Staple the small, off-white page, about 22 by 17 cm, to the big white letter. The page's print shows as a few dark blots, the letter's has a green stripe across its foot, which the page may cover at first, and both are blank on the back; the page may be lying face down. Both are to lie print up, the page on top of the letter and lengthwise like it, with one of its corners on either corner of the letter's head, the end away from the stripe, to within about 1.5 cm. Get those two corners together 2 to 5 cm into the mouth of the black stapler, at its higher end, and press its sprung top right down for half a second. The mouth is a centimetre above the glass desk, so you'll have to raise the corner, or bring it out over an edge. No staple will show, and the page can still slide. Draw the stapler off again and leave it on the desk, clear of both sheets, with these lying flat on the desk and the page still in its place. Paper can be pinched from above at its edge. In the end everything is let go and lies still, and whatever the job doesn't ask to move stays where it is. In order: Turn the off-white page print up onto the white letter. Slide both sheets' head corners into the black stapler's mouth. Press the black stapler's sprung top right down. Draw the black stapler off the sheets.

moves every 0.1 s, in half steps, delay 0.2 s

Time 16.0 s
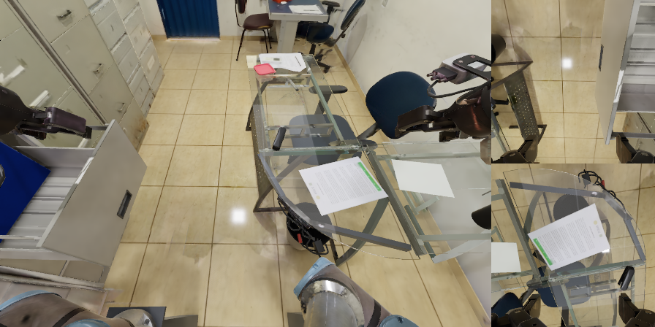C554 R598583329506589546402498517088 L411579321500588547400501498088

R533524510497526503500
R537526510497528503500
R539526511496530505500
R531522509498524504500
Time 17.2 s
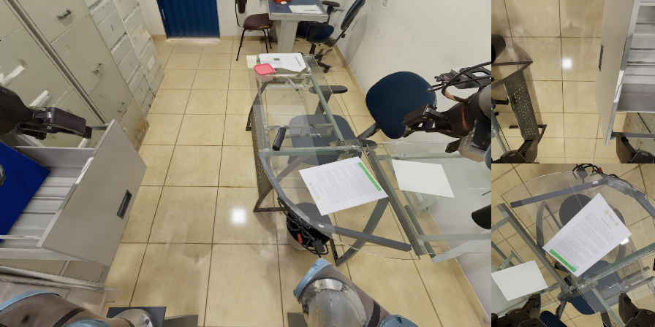C554 R611591333516591539413495548088 L411579321500588547400501498088

R539526511496530505500
R531522509497524503500
R532522507497524503500
R533522510497524503500
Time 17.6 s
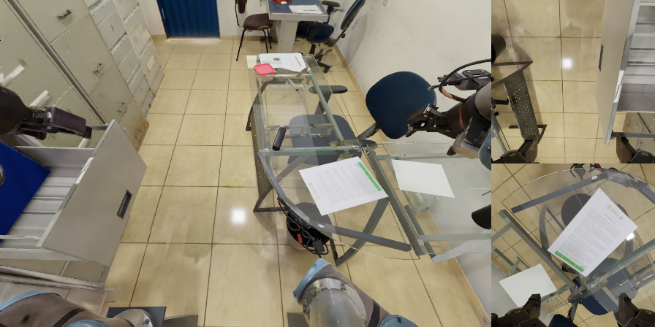C554 R615594334519592535419495558088 L411579321500588547400501498088

R537524510498528504500
R539526511498530504500
R533520510498524504500
R533520510497524503500
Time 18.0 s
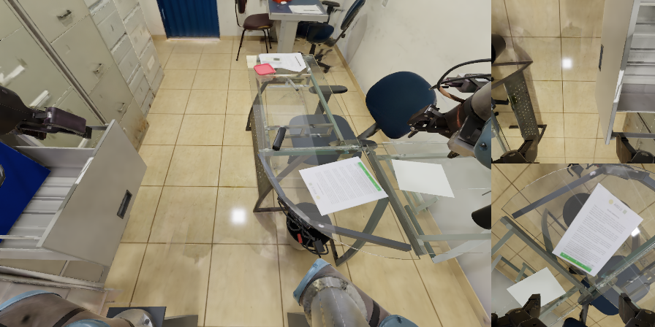C554 R619597335522592532426494567088 L411579321500588547400501498088

R533520510497526503500
R537522510497528503500
R539524511497530503500
R531520509498524504500
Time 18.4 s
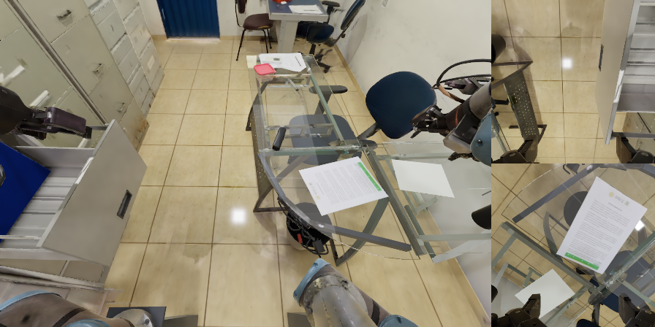C554 R623600336523593528433494574088 L411579321500588547400501498088

R533520510498524504500
R533520510498524504500
R537522510498528504500
R541524511497530503500
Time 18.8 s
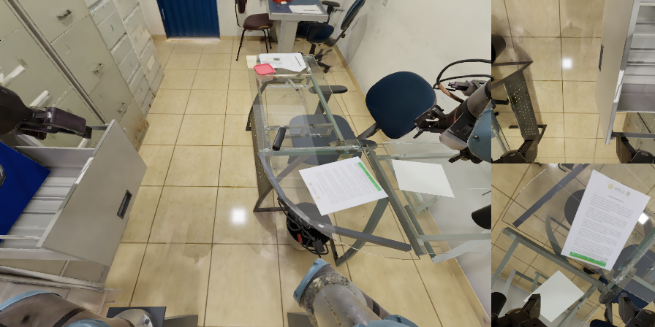C554 R626602337524594525441494581088 L411579321500588547400501498088

R534518508497524503500
R533520510497526503500
R533520510498526504500
R536522512498528504500
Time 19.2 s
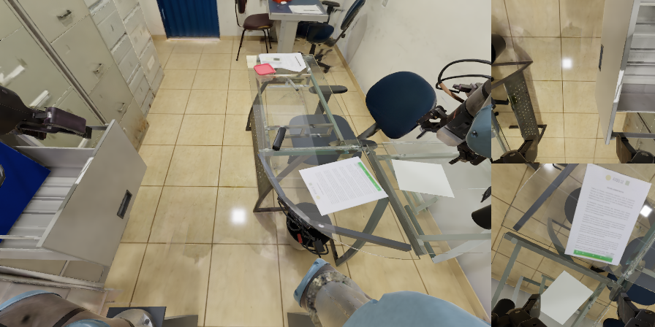C554 R631605338526594521451494587088 L411579321500588547400501498088

R539524511498530504500
R533520510499524502500
R534520508499524502500
R535520509498526504500
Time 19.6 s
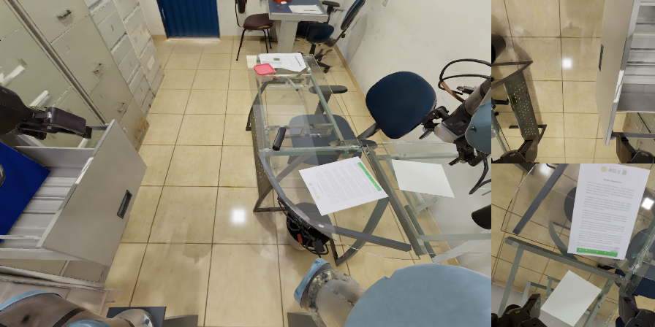C554 R635608339526595517462494592088 L411579321500588547400501498088

R537522510498528504500
R541524511498530504500
R534520508498524504500
R534520508498524504495
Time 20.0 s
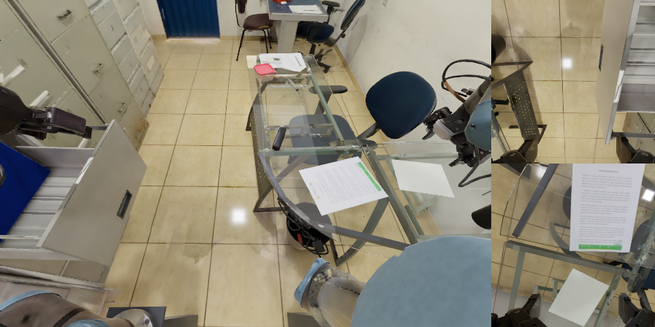C554 R639610340527595514471494596088 L411579321500588547400501498088

R535522509498526504495
R537524510500528504495
R539526511500530504490
R531520509498524504500
